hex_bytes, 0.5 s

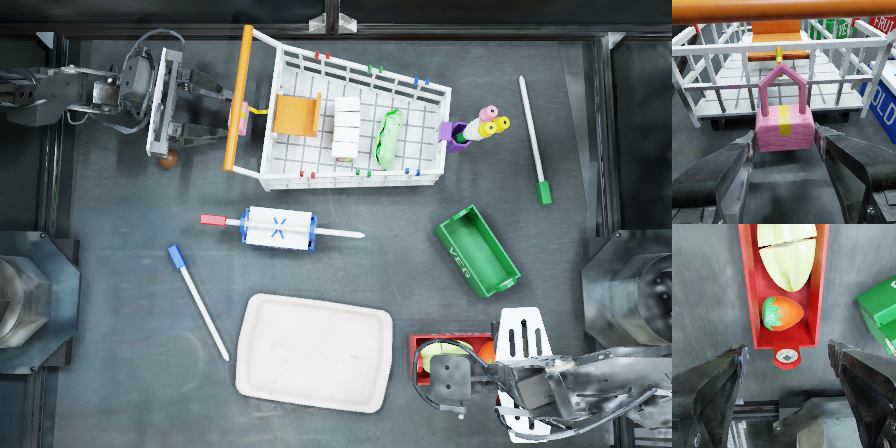R 230 758 -83, 0 100 0, -1 0 100, 59. L -146 795 267, 97 21 -12, -12 -2 -99, 43. Camera 862, 1 99 14, 100 -1 0

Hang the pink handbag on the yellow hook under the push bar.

8008008008008008000497FF8028098017FB7F8877
